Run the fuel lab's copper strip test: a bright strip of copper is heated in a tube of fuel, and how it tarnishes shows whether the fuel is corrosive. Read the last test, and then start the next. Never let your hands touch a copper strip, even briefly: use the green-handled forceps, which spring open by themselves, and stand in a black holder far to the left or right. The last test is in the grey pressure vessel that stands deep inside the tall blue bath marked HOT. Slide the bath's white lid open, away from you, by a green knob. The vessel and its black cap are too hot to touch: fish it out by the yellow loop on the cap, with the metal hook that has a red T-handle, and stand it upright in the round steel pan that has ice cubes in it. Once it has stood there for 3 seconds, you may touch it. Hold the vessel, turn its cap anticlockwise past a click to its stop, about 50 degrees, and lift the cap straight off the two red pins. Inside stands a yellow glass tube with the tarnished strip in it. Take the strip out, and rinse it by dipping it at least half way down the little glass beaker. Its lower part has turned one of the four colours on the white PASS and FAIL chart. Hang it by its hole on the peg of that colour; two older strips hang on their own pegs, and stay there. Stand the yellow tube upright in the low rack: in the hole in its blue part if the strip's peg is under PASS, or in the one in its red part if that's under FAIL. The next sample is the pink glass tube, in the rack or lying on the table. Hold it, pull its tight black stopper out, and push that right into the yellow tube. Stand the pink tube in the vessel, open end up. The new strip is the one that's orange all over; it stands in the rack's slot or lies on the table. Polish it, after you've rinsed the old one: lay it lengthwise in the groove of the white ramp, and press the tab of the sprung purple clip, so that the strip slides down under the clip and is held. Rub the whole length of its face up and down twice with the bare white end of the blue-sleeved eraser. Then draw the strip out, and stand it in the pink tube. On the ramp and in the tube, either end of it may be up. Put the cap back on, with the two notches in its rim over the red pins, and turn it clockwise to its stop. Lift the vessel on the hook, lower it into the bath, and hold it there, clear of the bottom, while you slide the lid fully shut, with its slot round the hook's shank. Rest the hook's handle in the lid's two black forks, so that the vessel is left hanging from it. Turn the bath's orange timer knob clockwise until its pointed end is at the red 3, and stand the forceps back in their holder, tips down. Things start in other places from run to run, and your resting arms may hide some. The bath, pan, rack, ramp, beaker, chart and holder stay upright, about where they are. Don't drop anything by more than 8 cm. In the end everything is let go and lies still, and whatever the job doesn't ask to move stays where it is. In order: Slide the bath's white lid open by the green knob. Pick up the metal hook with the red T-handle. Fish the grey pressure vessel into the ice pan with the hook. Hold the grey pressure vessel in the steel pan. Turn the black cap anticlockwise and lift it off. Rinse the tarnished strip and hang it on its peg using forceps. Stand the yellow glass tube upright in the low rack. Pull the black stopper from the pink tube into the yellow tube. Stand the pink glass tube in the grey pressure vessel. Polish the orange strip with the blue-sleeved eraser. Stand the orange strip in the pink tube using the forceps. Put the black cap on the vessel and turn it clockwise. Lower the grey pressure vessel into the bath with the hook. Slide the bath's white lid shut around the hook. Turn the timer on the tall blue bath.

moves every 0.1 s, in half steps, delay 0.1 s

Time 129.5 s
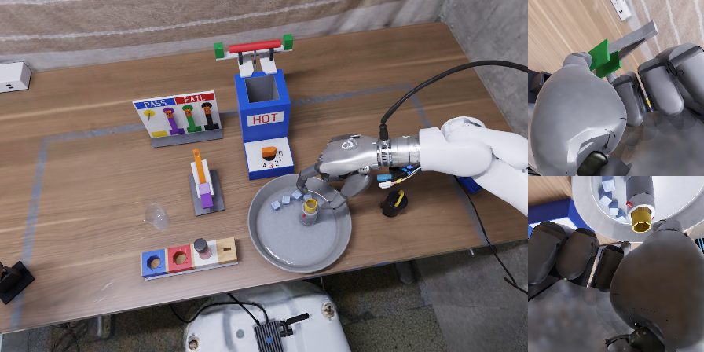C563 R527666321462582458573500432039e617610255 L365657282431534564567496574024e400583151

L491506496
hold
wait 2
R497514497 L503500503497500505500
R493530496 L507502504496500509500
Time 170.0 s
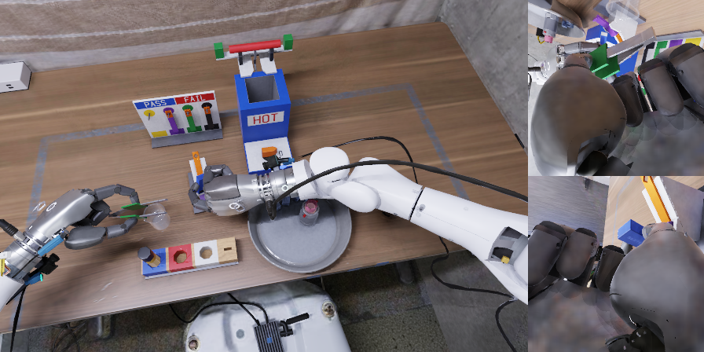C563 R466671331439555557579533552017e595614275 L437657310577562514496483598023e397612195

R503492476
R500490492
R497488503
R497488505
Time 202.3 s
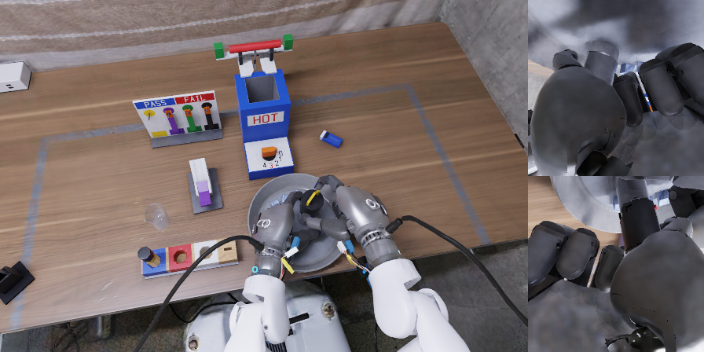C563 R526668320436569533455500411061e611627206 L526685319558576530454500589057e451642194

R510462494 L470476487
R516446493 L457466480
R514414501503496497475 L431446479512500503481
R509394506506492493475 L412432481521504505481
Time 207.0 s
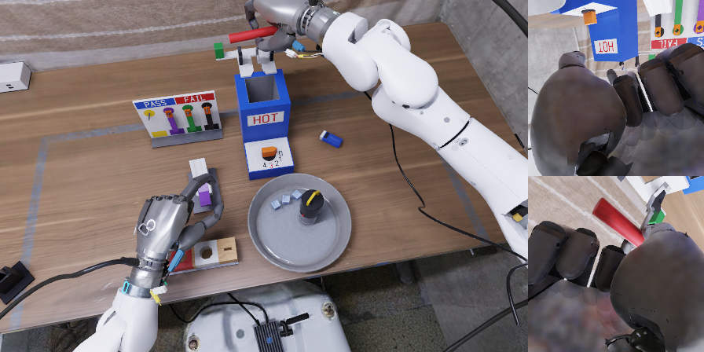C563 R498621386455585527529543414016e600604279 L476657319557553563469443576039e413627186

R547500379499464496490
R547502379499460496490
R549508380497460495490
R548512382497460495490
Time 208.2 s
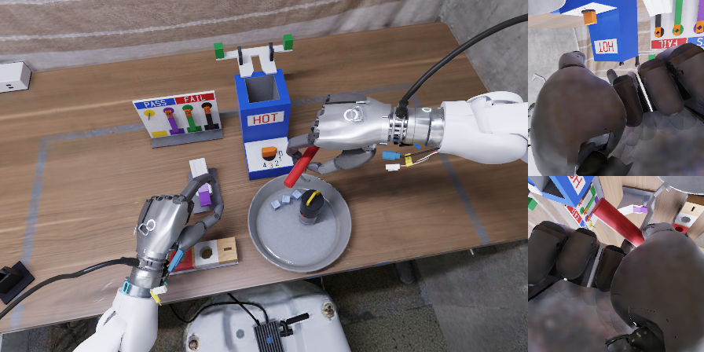C563 R518636325454588492578536448016e628585255 L476657319557553563469443576039e413627186

R500510500
Re496514499
Re496512499
hold
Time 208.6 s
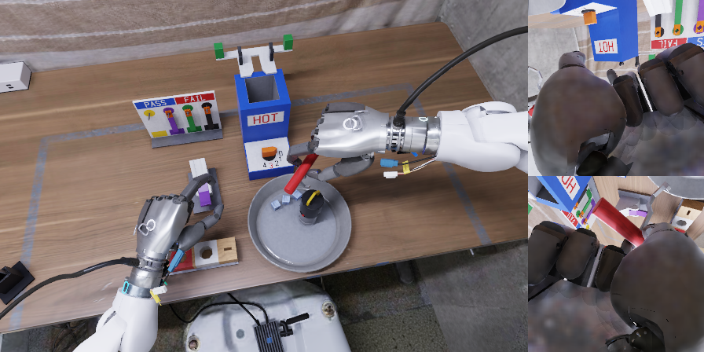C563 R518638324453588491577536448016e628588254 L476657319557553563469443576039e413627186

hold
hold
hold
R503514503502502502490
R507530504505504507490
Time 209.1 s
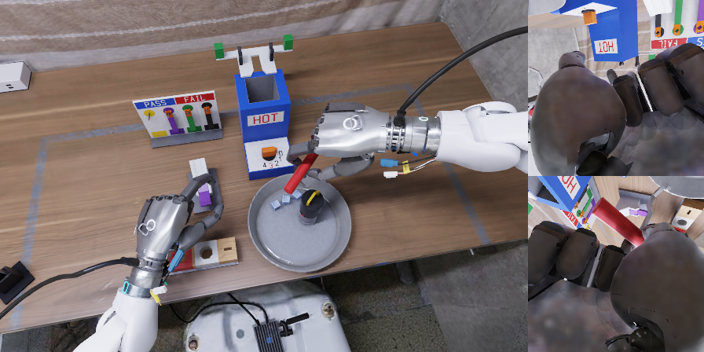C563 R518639324453588493577537448016e628589254 L476657319557553563469443576039e413627186

R504534499503502507490
R503530497e490542488
R498516500e490544490
R498508502
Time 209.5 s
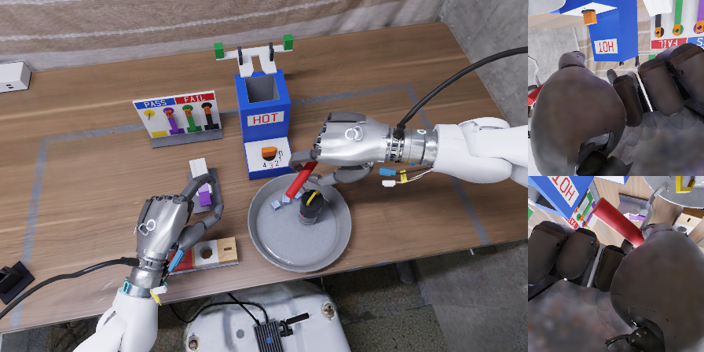C563 R519645324451587494576539448016e628593252 L476657319557553563469443576039e413627186

R511500494
R524500485
R529502480e510496472
R527500477e507508467
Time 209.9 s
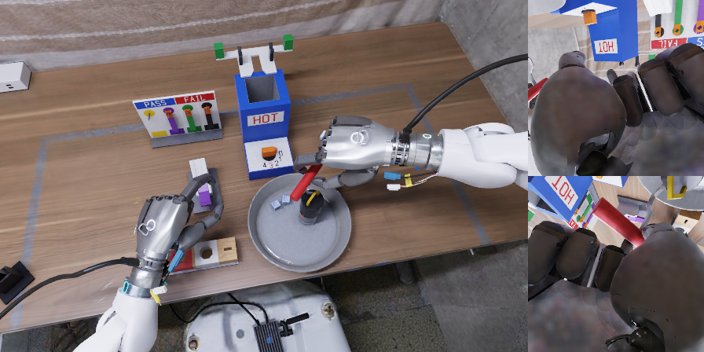C563 R522645323450586494576540448016e628593250 L476657319557553563469443576039e413627186

R517500487
R509498498
R500486502
R495474503
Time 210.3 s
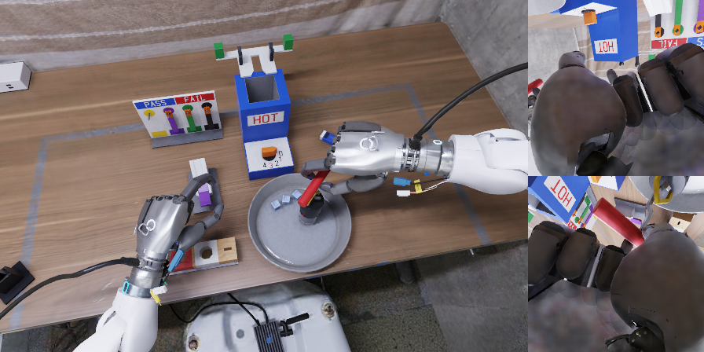C563 R525645320450586494576540448016e629594246 L476657319557553563469443576039e413627186

R495448503
R495424503e501496496
R497428503e497510493
R495440503
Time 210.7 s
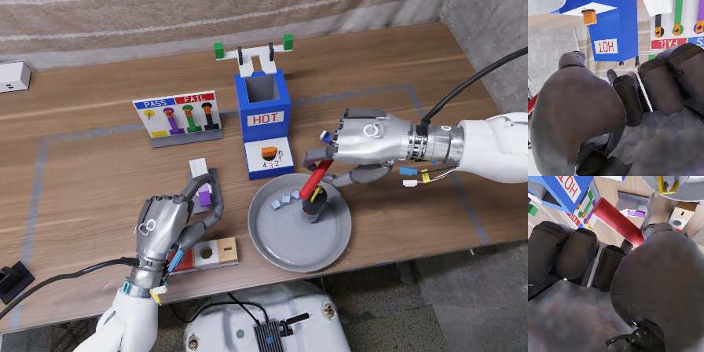C563 R524634321451587493576539448016e630592246 L476657319557553563469443576039e413627186

R496466501
R498486500
R498496498
R498496500
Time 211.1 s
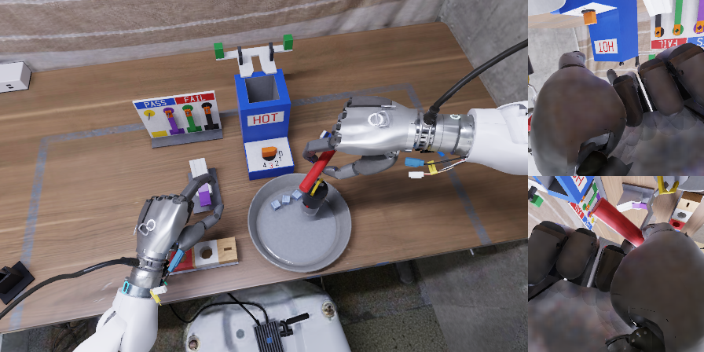C563 R524630321450587494576540448016e630592246 L476657319557553563469443576039e413627186

R498496500
R498496500
R498496500
R498496500
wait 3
R500490502 L500486500500498502500
R500482502 L502472500497498503500
R499464506 L504444528494498507500
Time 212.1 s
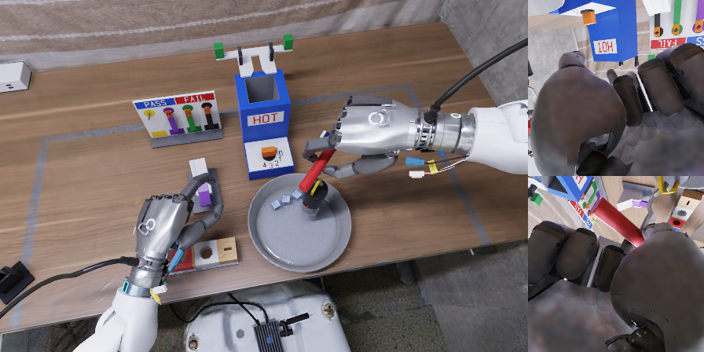C563 R524628321450586494575540448016e629592247 L476655319556555562469444577039e412627187

R498450508e496506507 L505424554490498510500
R493428521e491502523 L500412592489498514500
R487410530 L498416614488498518500
R481402551 L494426630486496519500
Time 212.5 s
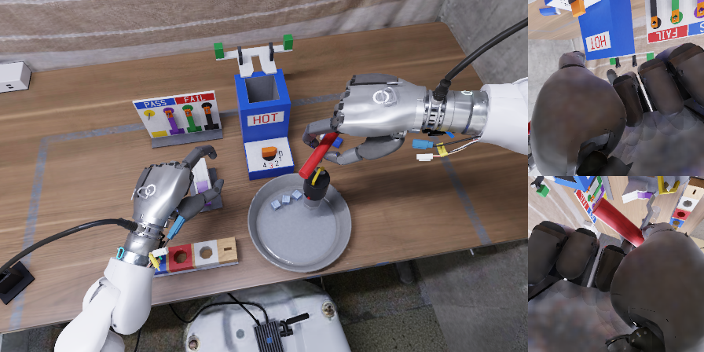C563 R522615324449586493575540448016e628591251 L476644334549567556474450583039e411626196

R477406567e471490578 L498434633483496521500
R472412582500508498490e457518583 L497444635481496522500
R460410588502512502490 L497450638480496524500
R457418593502526502490 L496458640480496524500
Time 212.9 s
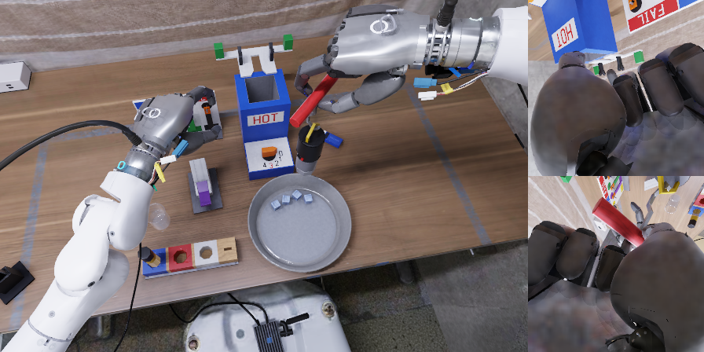C563 R518600336451587495574539445016e624589262 L475637357537580547478458588039e412625218

R454428597502540500490 L496464640480496524500
R452442596502550500490 L494476640481496522500
R447450593502554502490 L494484642483496521500
R443468594500556502490 L494504630486496517500
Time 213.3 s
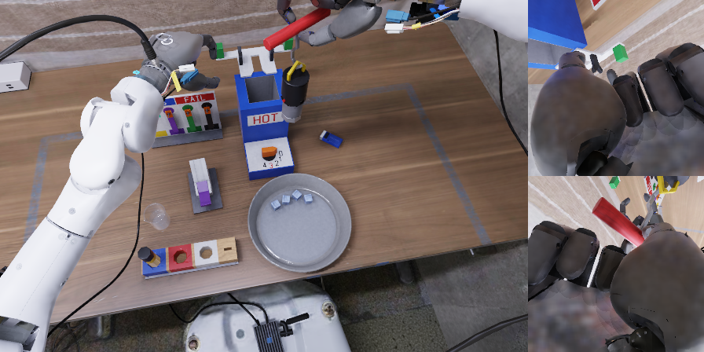C563 R511587358452587512553540425016e616591272 L474633383523591535482468593039e420614247

R439478593500554502490 L493518615486496515500
R438506579499542504490 L491526578490498510500
R440530567499530504490 L492520547494498507500
R461556547496518499490 L493512521
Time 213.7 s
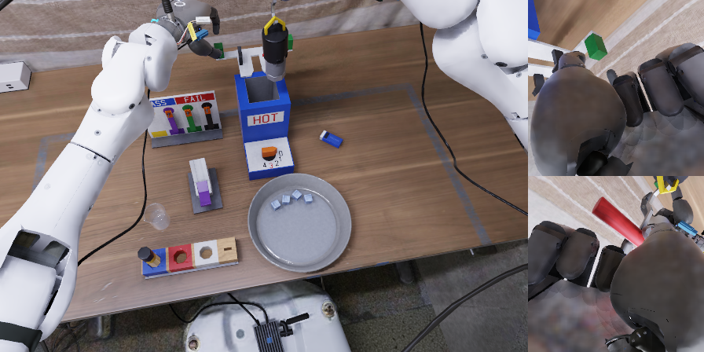C563 R501585380458585531520542411016e601596283 L472636404514595528483474595039e432600265

R476564527496510499490 L501506506
R489548514498506500490
R493536505
R495518503 L504500501
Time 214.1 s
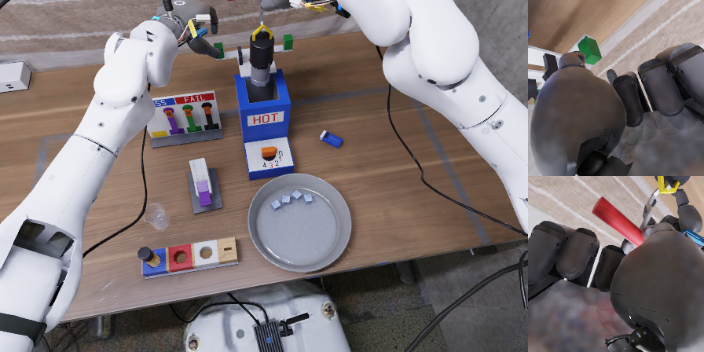C563 R498594383460586531516540410016e596599285 L472637404513595528482475595039e433598267

R500508502 L504500501
R500504502
hold
hold
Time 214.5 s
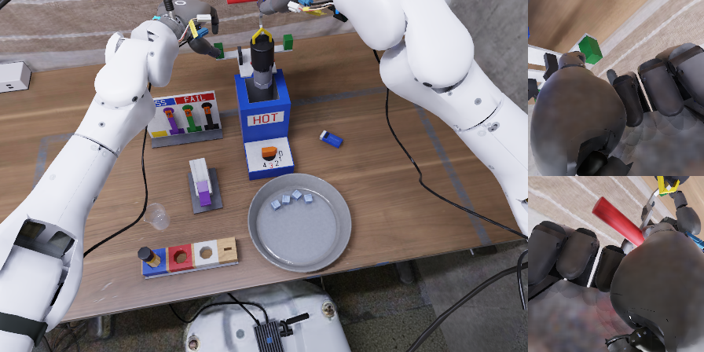C563 R498595383460586531515540410016e595600285 L473637405513595528483475595039e434598267

hold
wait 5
R498514498 L505514503
R497530497 L508530508
R497548497 L507536508
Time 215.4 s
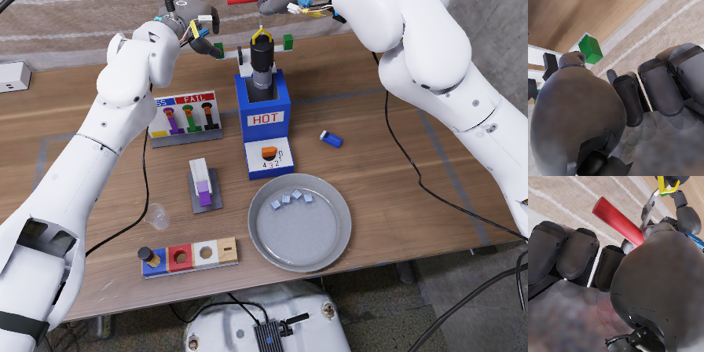C563 R498597384460586532515541410016e595601284 L474639405513595528483474595039e435598267

R498558498498502500490 L503530507
R500574498 L499518504
R500588498 L502512502
R500604498 L500506502500502500472
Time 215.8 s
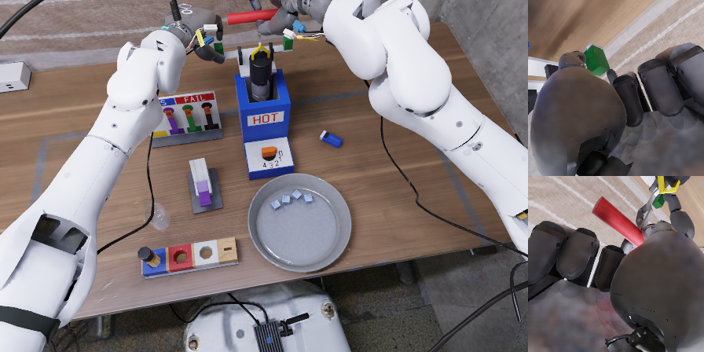C563 R497609384460586533515541410016e596606281 L474643406513595528483474595039e438598268

R502614498 L500502500500502500472
R503612497 L498500500500500500490
R501606494 L496498501
R501576496 L496498501
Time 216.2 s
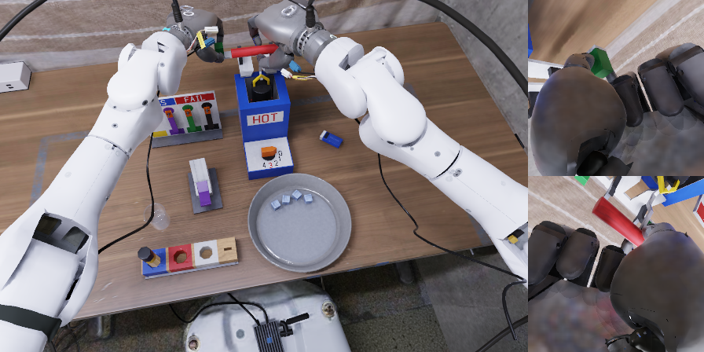C563 R497629384460586532515541410016e596611276 L475644406513595528484475595019e438598268

R501550496 L496498501
R500520500 L496498501500498500506
R500508500 L496498501
hold
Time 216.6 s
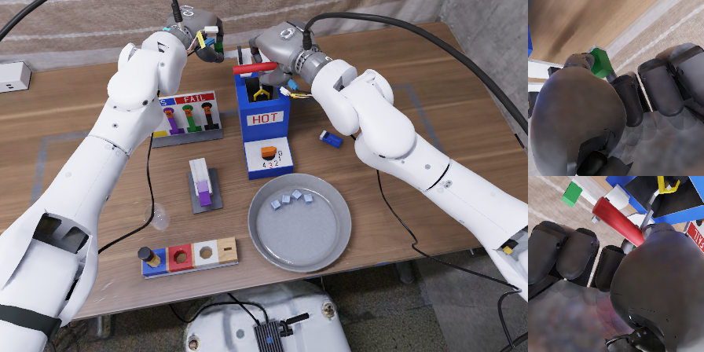C563 R497636383461586531515540409016e596614275 L475644406513595527484475595019e438598268

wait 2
L499498496
L501498488
L506498471
L513498458
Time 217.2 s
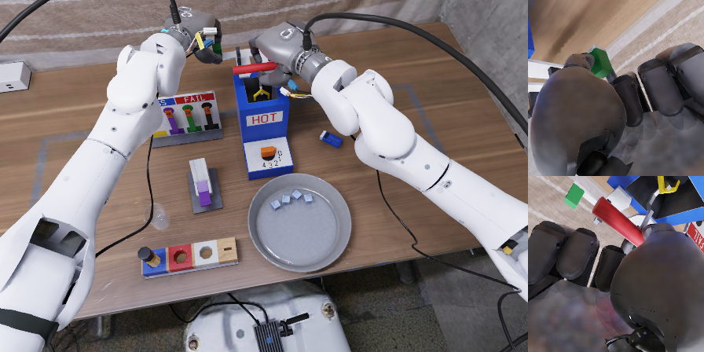C563 R497636383461586531515540409016e596614275 L474644404513595527483475595019e436600266

L518498447
L519498441
L519498439
L519498439
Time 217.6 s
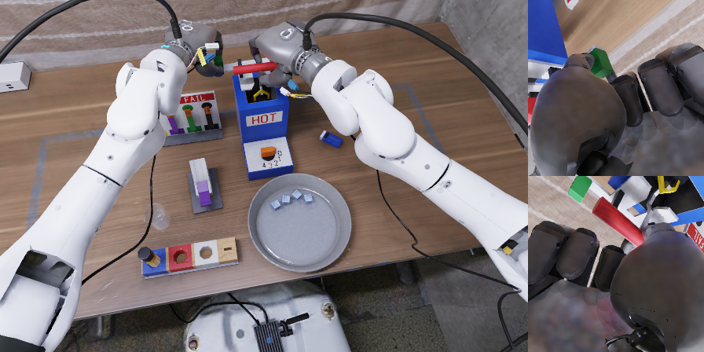C563 R497636383461586531515540409016e596614275 L475644394512595527482475595019e429607259

L517498449
L515498460
L511498480
L508498492
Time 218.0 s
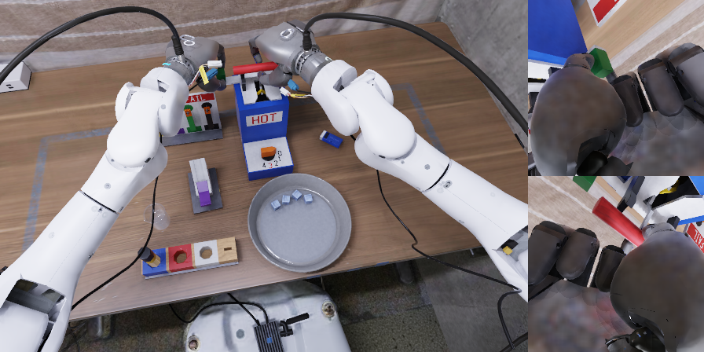C563 R497636383461586531515540409016e596614275 L477644385513595527483475595019e425612253

L507498497
L507498497
L506498499
L506498499
L506498499
L506500499
L504500499
L504500499
L504500499
L504500499
L504500499
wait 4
R499504494502498498490 L502500500500502498522
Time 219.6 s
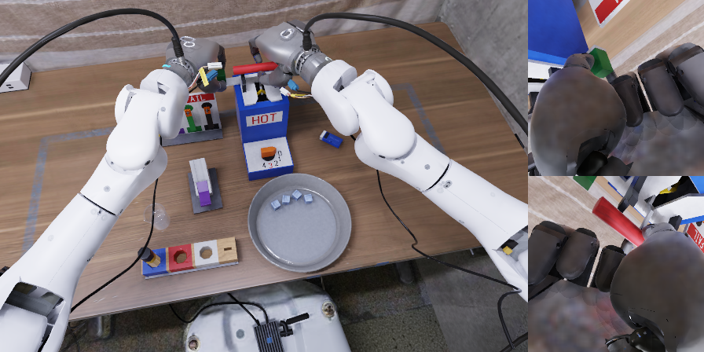C563 R497636383461586531515540409016e596614274 L477644385513595528483475595019e425612253

R497510485504496499490 L502500500500502498522
R497514487 L496502499498498500512
R498516491 L487506501
R500508498 L492496498
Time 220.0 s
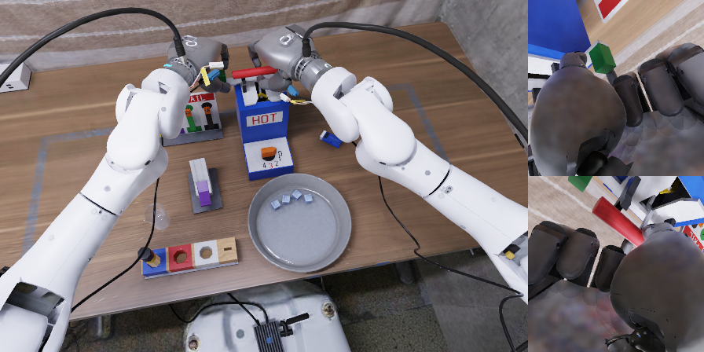C563 R497638382460586533516541410016e597615273 L478643385514595528483475595035e425612253

R500506500 L493488496
R500504500500500500525 L485462486
R500504500500500500525 L476440480
R500502500500500500518 L455418462502500500491
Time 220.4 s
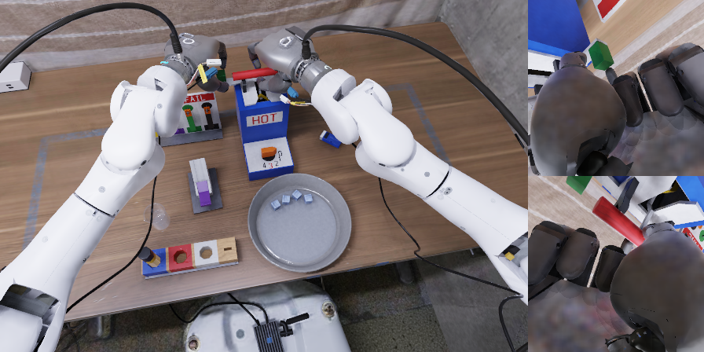C563 R497638382460586533516542411025e597615273 L477639383513595527483475596035e422611252

R500504498 L436408445502500500491
R503496497 L432412426
R505486497 L443420412
R514458491 L482458396
